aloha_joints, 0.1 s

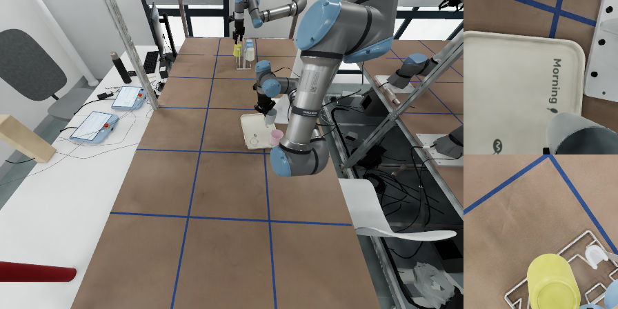R joints 71 -107 118 -82 131 61, 385 -654 189, 2 1 -100, -57 -82 -2, 71. L joints -18 -110 -126 -76 -111 1, 204 192 133, -18 1 -98, -96 -22 17, 3. Camera 377 1054 914, 3 -58 -82, -100 -4 -1
[-0.308, -1.914, -2.206, -1.319, -1.943, 0.016, 0.04, 1.238, -1.860, 2.052, -1.428, 2.282, 1.062, 0.80]

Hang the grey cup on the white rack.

[-0.465, -2.100, -2.123, -1.073, -2.209, 0.052, 0.00, 1.301, -1.783, 2.096, -1.591, 2.417, 1.010, 1.00]
